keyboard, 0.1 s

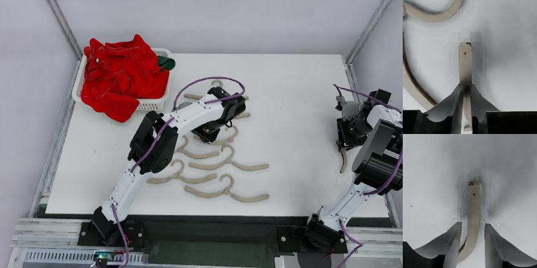R 491 925 457, -4 97 23, 99 0 16, 25. L -3 915 487, -43 89 18, 40 1 92, 11. Camera 947, -1 87 48, 100 1 0

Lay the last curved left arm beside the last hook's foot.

R> x1 L> f1 x11
